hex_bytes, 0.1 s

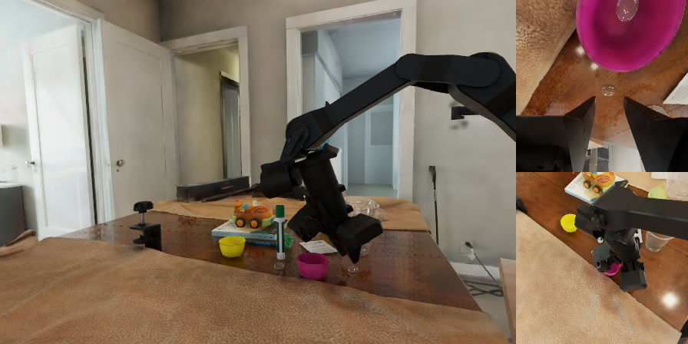R 165 202 528, 36 93 11, -29 0 96, 33. Camera 239, 0 8 100, 100 3 0

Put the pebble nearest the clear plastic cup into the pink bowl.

7F57FD8328067E07E89E2
